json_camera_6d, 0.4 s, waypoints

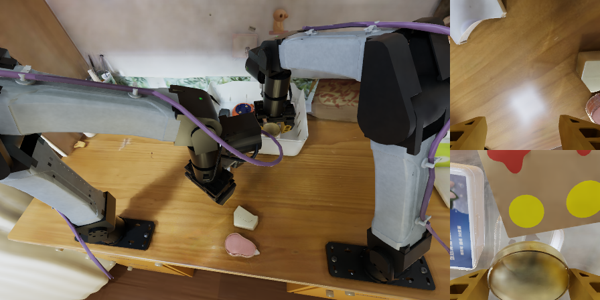R 137 -60 621, 9 60 79, 100 -5 -7, 54. L -32 94 506, 4 60 80, 75 52 -42, 50. Camera 543, -8 -59 -81
{"right": {"position": [0.137, -0.060, 0.621], "rotation": [0.005, -0.796, 0.605, 0.996, -0.050, -0.074], "gripper": 0.054}, "left": {"position": [-0.032, 0.094, 0.506], "rotation": [0.663, -0.616, 0.426, 0.748, 0.517, -0.417], "gripper": 0.050}}

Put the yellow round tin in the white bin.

{"right": {"position": [0.139, -0.054, 0.639], "rotation": [0.010, -0.804, 0.594, 0.996, -0.043, -0.076], "gripper": 0.013}, "left": {"position": [0.016, 0.113, 0.487], "rotation": [0.562, -0.696, 0.447, 0.823, 0.418, -0.385], "gripper": 0.051}}
